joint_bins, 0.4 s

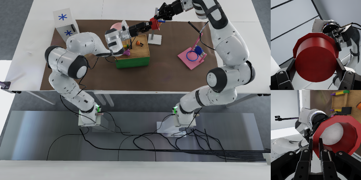R joints 26 -17 -14 -109 54 101 2, 457 -116 485, -5 85 -52, 4 -52 -85, 14. L joints -35 1 -2 -126 -131 102 76, 457 -98 427, 7 -92 38, -48 30 82, 75. Camera -310 20 1193, 36 -1 -93, 1 -100 1

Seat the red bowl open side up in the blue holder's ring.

128 127 129 127 128 129 128 0 128 128 128 128 128 128 128 255
